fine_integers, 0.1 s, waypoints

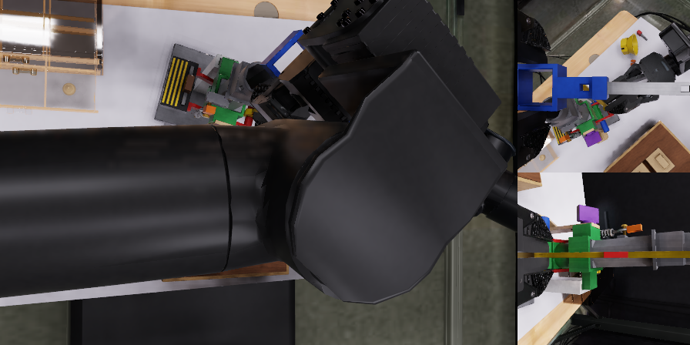R 410 -26 187, 23 95 -24, 97 -23 -1, 6. L 423 13 412, 27 -10 -96, -69 67 -27, 50. Camera 292 202 876, 4 -30 -95, -1 -95 30
40956,-2624,18653,-15766,-12336,-12323,582,42282,1296,41192,-11561,26738,-3023,5013

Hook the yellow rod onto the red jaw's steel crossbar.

40938,-2713,18658,-15838,-12283,-12388,0,42275,2060,41004,-13836,26325,-2249,785
